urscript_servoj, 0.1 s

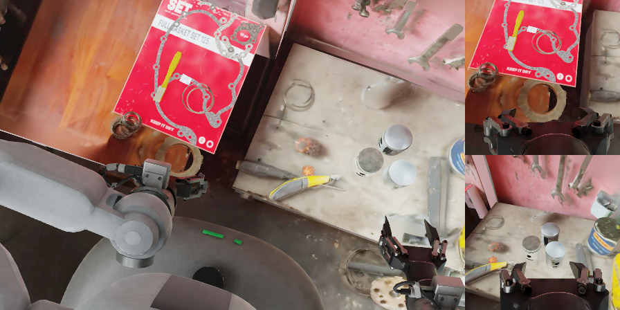R joints -8 -11 -75 135 74 -1 25, 326 -303 201, 67 18 -72, 25 -97 0, 71. L joints 8 -40 73 -134 -108 -14 -85, 284 139 143, 42 6 -91, 14 -99 0, 96. Camera 167 -20 1273, 16 6 -99, 33 -94 0
servoj([-0.1401, -0.1912, -1.3104, 2.3505, 1.2926, -0.0204, 0.4306]) # right
rq_move(67) # right
servoj([0.1467, -0.6907, 1.2687, -2.3430, -1.8819, -0.2492, -1.4764]) # left
rq_move(2) # left

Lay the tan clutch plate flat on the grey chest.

rq_move(65) # right
servoj([0.1655, -0.6997, 1.2749, -2.2573, -1.8780, -0.2393, -1.4119]) # left
rq_move(1) # left
